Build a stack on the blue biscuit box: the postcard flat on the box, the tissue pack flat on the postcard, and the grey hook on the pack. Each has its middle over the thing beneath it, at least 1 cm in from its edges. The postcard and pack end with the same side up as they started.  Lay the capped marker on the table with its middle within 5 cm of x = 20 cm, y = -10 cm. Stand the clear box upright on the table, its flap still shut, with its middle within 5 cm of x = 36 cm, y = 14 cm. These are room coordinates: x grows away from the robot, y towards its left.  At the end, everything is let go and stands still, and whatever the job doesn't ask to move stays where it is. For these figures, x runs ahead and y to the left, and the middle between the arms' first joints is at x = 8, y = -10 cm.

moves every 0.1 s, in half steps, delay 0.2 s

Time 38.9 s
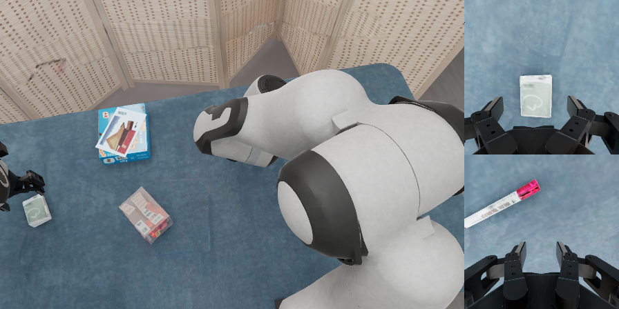C564 R504735368477597508466500406041e540591289 L366737332501600500588499548082e413593264

R674492383479598482500 L508494479
R664492392483592482500 L508494481
R652492399487586483500 L507496487
R625490414490570488500 L504498493
R602490426492560488500
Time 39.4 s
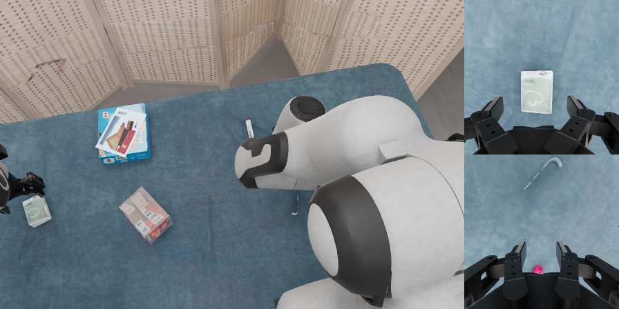C564 R532737351493600503421496439041e547587278 L366736330500600500587500549082e413592263

R572488443495544493500
R554488454497532493500 L499502504
R534488464499522496500 L497502504
R524490472498514498500 L497502504
R519490475498510498500 L497502504
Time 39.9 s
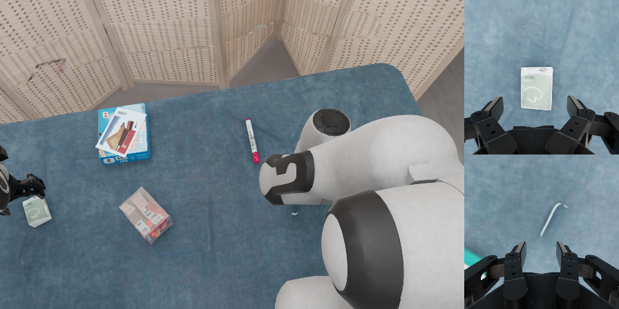C564 R547737343499600501407499463041e549586271 L367736329500600500587500550082e414592262

R517490477498510498500 L497502504
R517492477498510498500 L497502504
R517492477498508500500 L497502504
R516492481498506500500 L497502504
R513492486 L497502504
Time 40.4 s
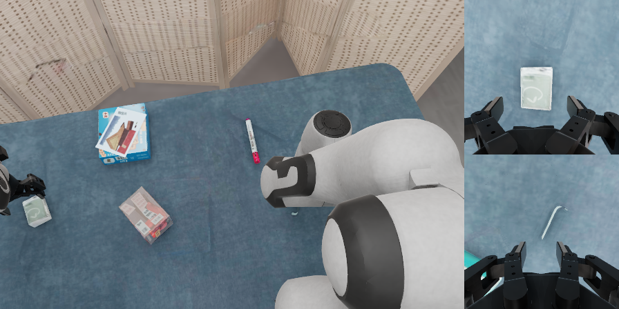C564 R547737342500600501406500466041e549586270 L367736329500600500587500550082e414592262

R507494493 L497502504
R502496498 L497502504
L498502502
hold
R498504502
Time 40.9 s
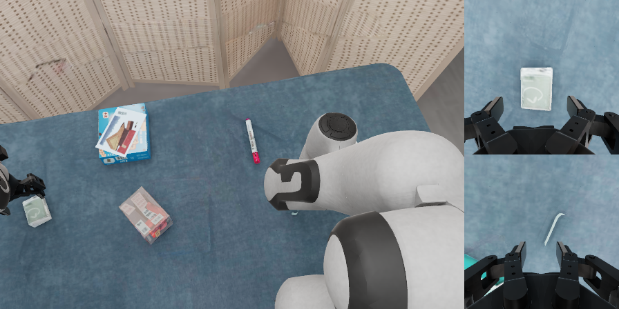C564 R549735339500600500405500468041e549585266 L367736329500600500587500550082e414592262

R498504502
R498504502
R498504502
R498504502
R498504502
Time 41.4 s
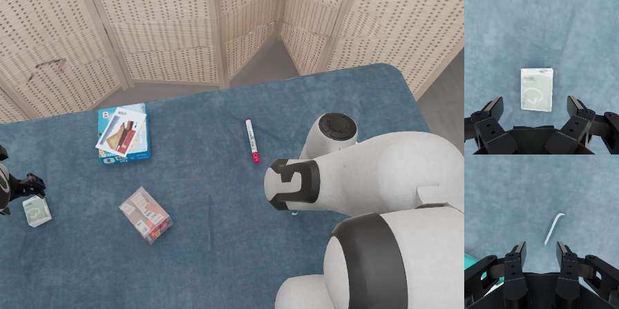C564 R549735339500600500405500468041e549585265 L367736329500600500587500550082e414592262

R498504502
R498504502
R497504504
R497502504
R497500506
R499500506
R499498506
R499500506
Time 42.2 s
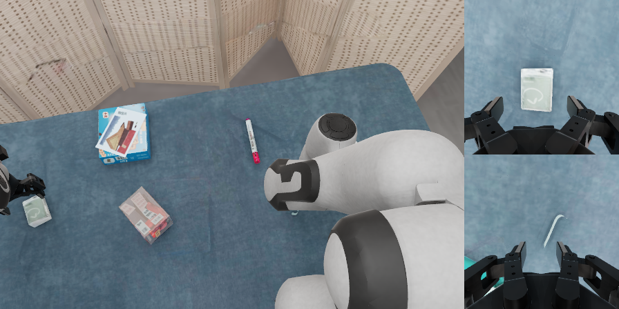C564 R549736339500600500405500468041e549585266 L367736329500600500587500550082e414592262

hold
hold
hold
hold
hold
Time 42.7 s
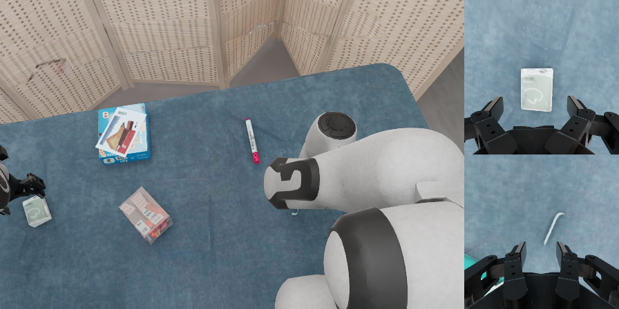C564 R549736340500600500405500468041e549585266 L367736329500600500587500550082e413592263

L502524500500502500500
L504550501500504500500
L504566501
L506574501
L506572503
L505564505
L503544507
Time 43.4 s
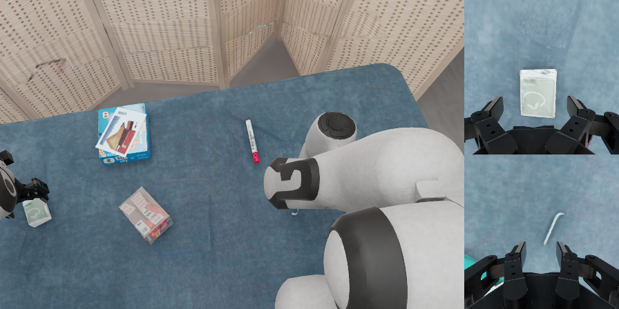C564 R549736340500600500405500468041e549585267 L367743329499600499587501549082e412594267

L500526508
L498512510502502498460
L498504510504502499460
L498502508502502498460
L501504504502502498460
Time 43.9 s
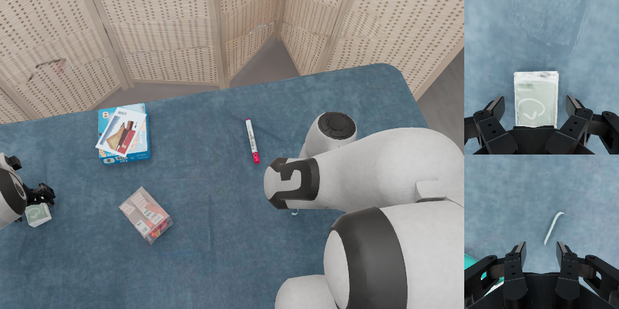C564 R549736340500600500405500468041e549585267 L367749329499600499588501548074e410597273

L502504500500502498460
L502504500500500500460
L501504496500500500460
L501504496498500500460
L501504496498500500460
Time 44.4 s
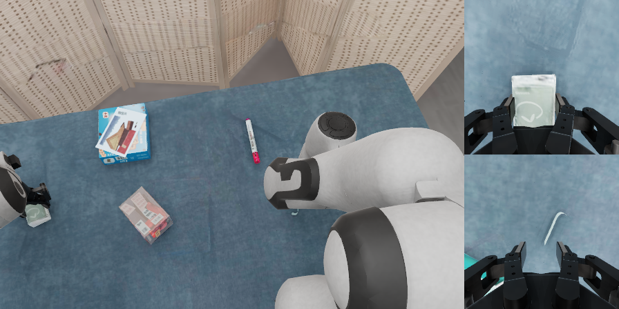C564 R549736340500600500405500468041e549585267 L367749330500600500588500547048e409597273

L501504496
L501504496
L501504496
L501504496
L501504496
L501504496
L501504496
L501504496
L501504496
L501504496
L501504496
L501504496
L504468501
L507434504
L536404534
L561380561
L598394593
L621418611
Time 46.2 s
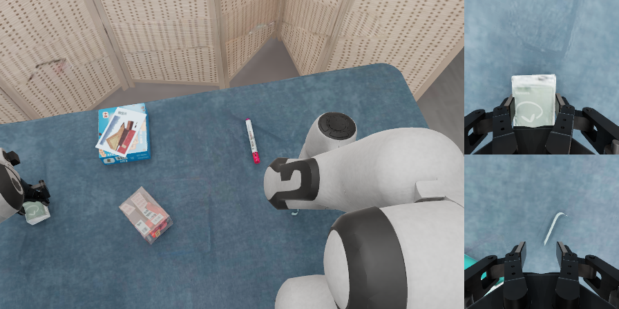C564 R549736340500600500405500468041e549585267 L369745332501600500588499547048e411596271

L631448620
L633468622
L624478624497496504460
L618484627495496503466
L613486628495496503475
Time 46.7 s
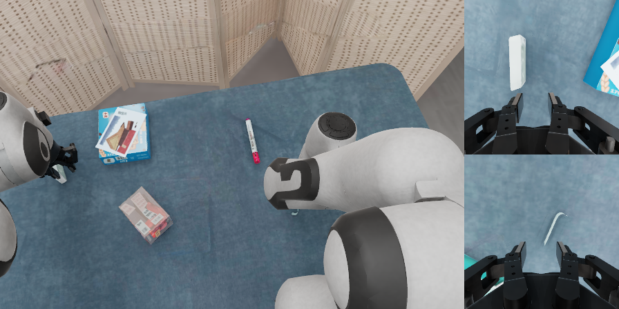C564 R549736340500600500405500468041e549585267 L391733354502600502589498546029e419594270

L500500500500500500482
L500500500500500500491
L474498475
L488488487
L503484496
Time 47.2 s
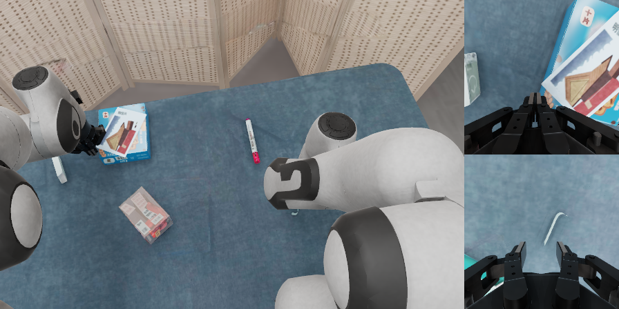C564 R549736340500600500405500468041e549585267 L404734366502600501589498546002e422597277

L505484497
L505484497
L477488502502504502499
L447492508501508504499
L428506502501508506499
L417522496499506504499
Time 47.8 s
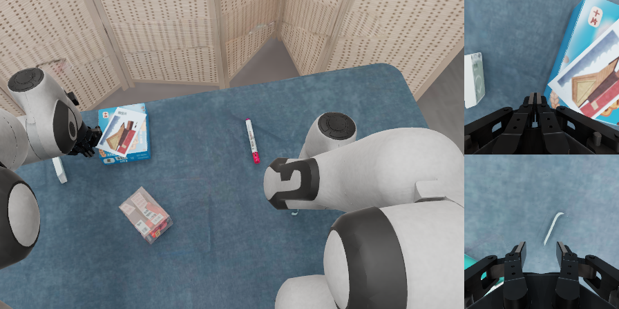C564 R549736340500600500405500468041e549585267 L402734366502600501589498546002e421598277

L421532489
L429538486
L441530488
L449518490
L453506491
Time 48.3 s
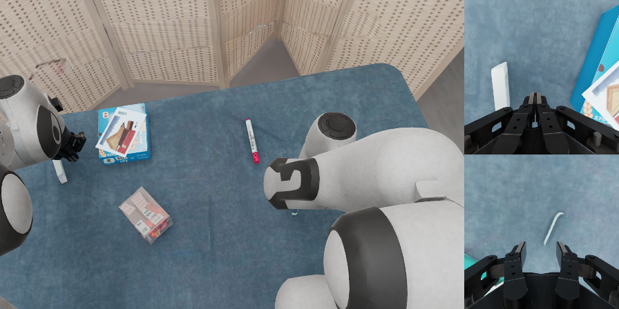C564 R549736340500600500405500468041e549585267 L390738363501600501590499543002e418599279

L453500489
L451498488
L452498486
L452496484
L452496483
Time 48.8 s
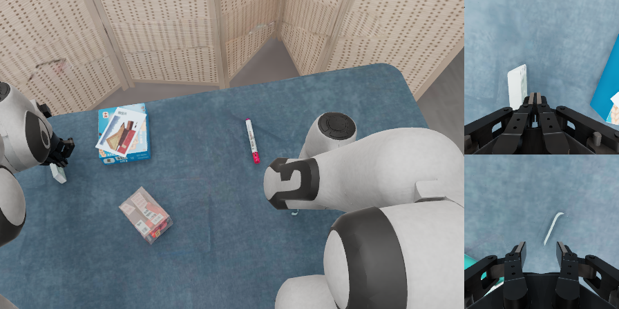C564 R549736340500600500405500468041e549585267 L382740360500600500590500543002e415600279

L454484483502500500540
L455474481502500500540
L459464482502500500540
L463456482500498500540
L474462485500500500540
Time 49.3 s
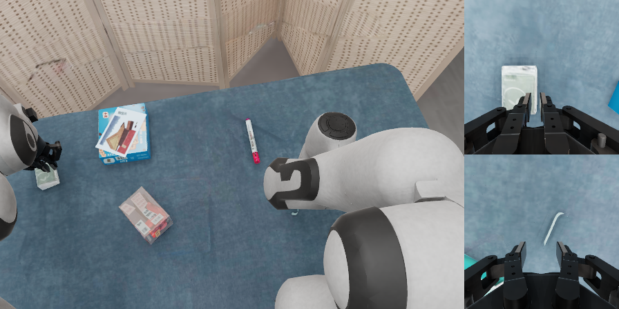C564 R549736340500600500405500468041e549585267 L374739357500600501591500543017e413600278

L489470486498500500540
L496480487498500500540
L500486488496500499535
L501488486496500499527
L501488486496500499518
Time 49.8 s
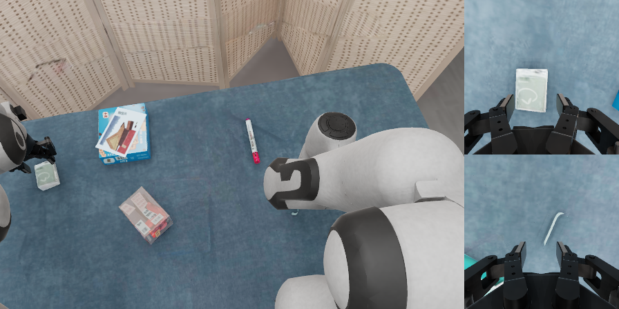C564 R549736340500600500405500468041e549585267 L370736357499600502590500543060e413598276

L500488490498500500510
L498490491
L499494494
L499498494
L501502494
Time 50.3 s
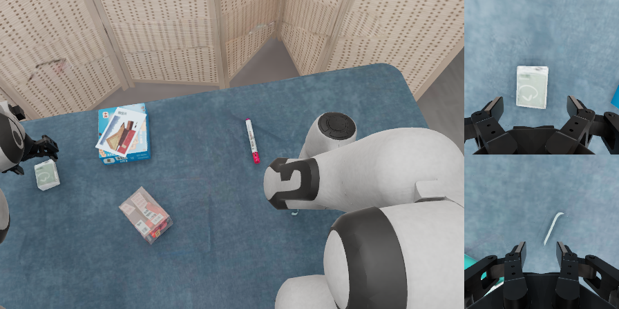C564 R549736340500600500405500468041e549585267 L370734356500600501590500543082e413598275

hold
hold
hold
hold
L499500504
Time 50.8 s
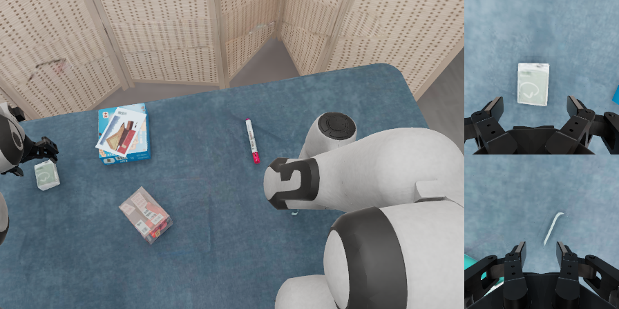C564 R549736340500600500405500468041e549585267 L371734355500600501590500543082e413597275

L499500504
L499500504
L499500504
L499500504
L499500504
L499500504
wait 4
L493524503500504500500
L489548504500508500500
L487564506498510500500
L487576506498510498500
L489574506498506498500
L490566510
